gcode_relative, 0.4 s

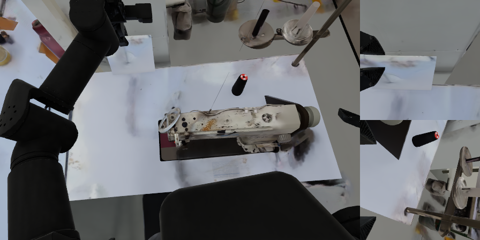R 369 -545 185, 70 40 -59, 50 -87 1, 108. L 677 211 196, 33 0 -94, -94 -2 -33, 23. Camera 140 47 814, 31 -3 -95, -9 -100 0

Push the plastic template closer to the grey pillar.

T2 G91 G1 X-0.3 Y-0.4 Z0.0 A0.0 B0.0 C0.0 S23.7
